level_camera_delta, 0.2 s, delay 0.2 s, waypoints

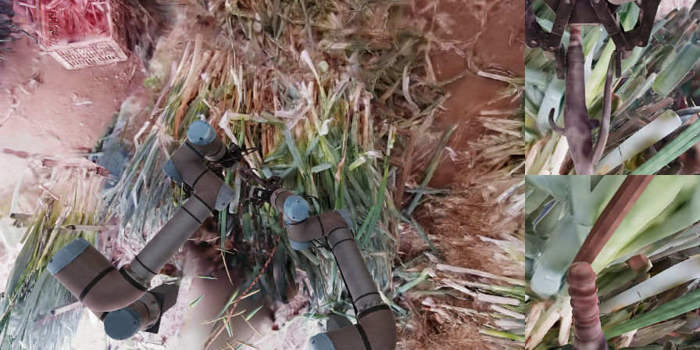R -16 1355 179, -42 84 35, -65 -1 -76, 61. L -127 1252 235, 19 97 -17, -67 0 -75, 88. Camera 1937, 0 99 17, 100 0 0

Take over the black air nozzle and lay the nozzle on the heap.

R622503525488560495460 L337471480510533506499
